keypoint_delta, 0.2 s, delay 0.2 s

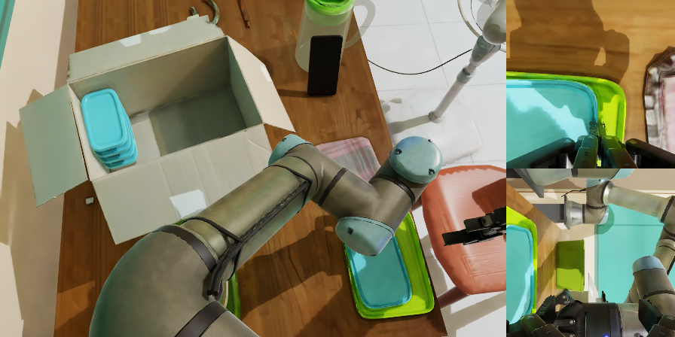R 373 756 215, -98 0 -17, -1 -100 0, 88. L 250 884 276, 0 100 0, -15 0 99, 2. Camera 901, 0 91 42, 100 0 0

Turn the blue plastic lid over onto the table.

R500500500500500500500500500 L511440504501500496500500505
